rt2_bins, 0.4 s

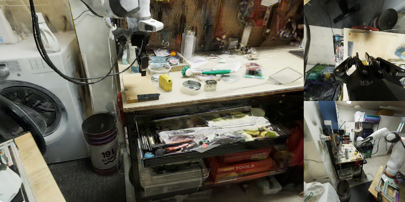R 597 -8 107, 1 -3 -100, 44 90 -3, 32. Camera 154 -569 416, 56 63 -54, 75 -66 -1

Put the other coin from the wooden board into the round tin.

0 103 146 115 129 132 126 152
